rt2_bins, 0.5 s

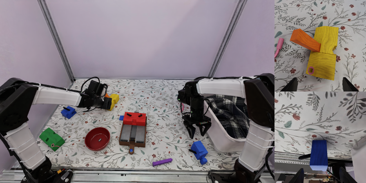R 180 -269 83, -45 -10 -89, 25 -97 -2, 58. L 399 223 77, 67 -13 -73, -20 -98 -1, 72. Camera -172 9 649, 77 2 -64, 2 -100 -1

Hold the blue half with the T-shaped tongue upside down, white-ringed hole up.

0 128 128 128 128 129 128 99 128 129 128 128 128 128 62
